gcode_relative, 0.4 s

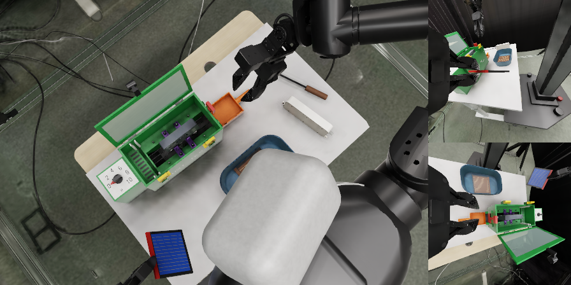R 352 -225 229, 6 50 -87, 99 -12 0, 29. L 172 236 212, 13 -72 -69, 5 70 -72, 7. Camera 153 42 1222, 14 -12 -98, -66 -75 0

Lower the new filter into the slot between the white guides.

T1 G91 G1 X0.8 Y0.4 Z-0.5 A0.1 B-0.2 C-0.3 S29.4
T2 G91 G1 X3.7 Y-3.7 Z6.5 A0.4 B-0.9 C-0.3 S0.0
